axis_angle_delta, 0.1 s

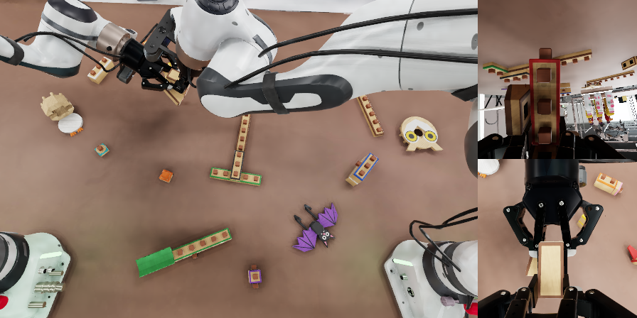R 467 135 196, 25 29 -92, 91 -40 12, 32. L 482 158 163, -35 -86 -37, 90 -42 14, 32. Camera 5 1 790, 37 -2 -93, 2 -100 3

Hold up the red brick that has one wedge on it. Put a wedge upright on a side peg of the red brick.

right position: 0.0 -0.1 -2.0; rotation: -0.74 0.67 0.01 1.1; gripper: 0.0
left position: -0.7 -1.0 1.5; rotation: -0.77 0.30 -0.56 1.9; gripper: 0.0
